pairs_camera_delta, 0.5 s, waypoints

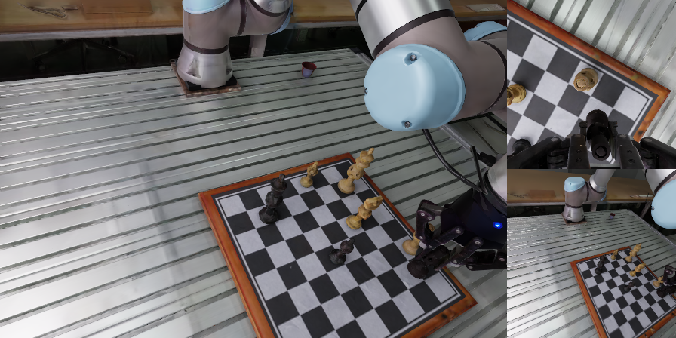R 283 140 486, -16 65 74, 81 52 -28, 25. Camera 500, 16 -65 -74

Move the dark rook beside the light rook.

position x=+1 y=+3 z=+6 rotation rx=+0.1 ry=+0.3 rz=+0.5 grip=-25
